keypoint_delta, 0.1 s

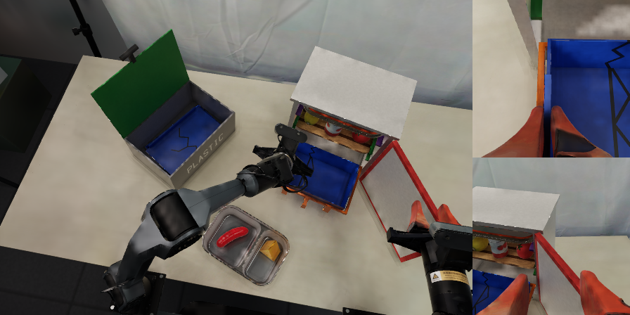R 362 614 181, 19 30 94, 98 -3 -19, 40. L 135 858 407, 22 82 53, 91 3 -42, 5. Camera 970, 0 90 43, 100 0 0

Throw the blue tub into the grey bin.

R500500500496500501505500499 L490429478508492506518492504
